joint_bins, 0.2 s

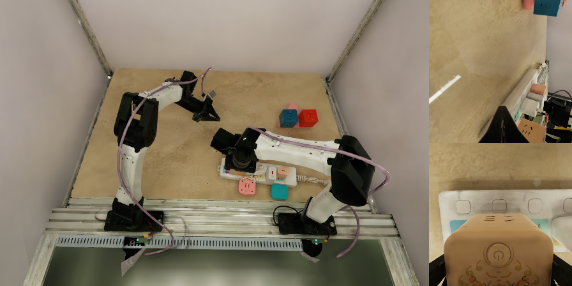R joints 60 94 67 -57 15 66, 192 -65 89, 26 -6 -96, -14 -99 3, 58. L joints -20 128 98 -45 56 -13, 395 18 97, -14 -83 -54, -17 -51 84, 0. Camera -157 41 838, 51 -1 -86, 1 -100 2

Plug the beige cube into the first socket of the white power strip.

128 129 128 128 127 129 50 128 128 128 128 128 128 0
